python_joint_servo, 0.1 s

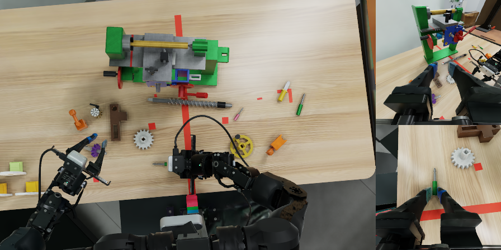R joints 19 21 -70 65 10 26 -5, 185 47 13, 7 70 -71, 99 -11 -1, 10. L joints 19 -86 37 99 -56 -10 -40, 262 216 223, 77 -58 -27, -60 -80 0, 24. Camera 175 0 1470, 8 -1 -100, -9 -100 0
right.servo_j([0.334, 0.368, -1.225, 1.136, 0.174, 0.461, -0.095])
right.gripper.move(0.010)
left.servo_j([0.329, -1.501, 0.648, 1.732, -0.986, -0.176, -0.696])
left.gripper.move(0.024)

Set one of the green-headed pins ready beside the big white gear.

right.servo_j([0.338, 0.365, -1.224, 1.134, 0.170, 0.459, -0.095])
right.gripper.move(0.000)
